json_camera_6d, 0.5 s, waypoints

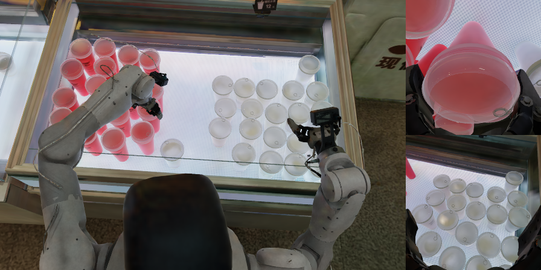R 319 -62 988, -18 -78 60, 98 -18 7, 126. L -204 -93 1264, 4 31 95, 83 51 -20, 102. Camera 1331, 1 -39 -92
{"right": {"position": [0.319, -0.062, 0.988], "rotation": [-0.057, -0.605, -0.794, 0.982, -0.179, 0.066], "gripper": 0.126}, "left": {"position": [-0.204, -0.093, 1.264], "rotation": [0.550, -0.800, 0.240, 0.835, 0.512, -0.202], "gripper": 0.102}}

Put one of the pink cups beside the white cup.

{"right": {"position": [0.319, -0.062, 0.988], "rotation": [-0.057, -0.605, -0.794, 0.982, -0.179, 0.066], "gripper": 0.126}, "left": {"position": [-0.056, -0.054, 1.233], "rotation": [0.747, -0.637, 0.191, 0.662, 0.683, -0.309], "gripper": 0.077}}
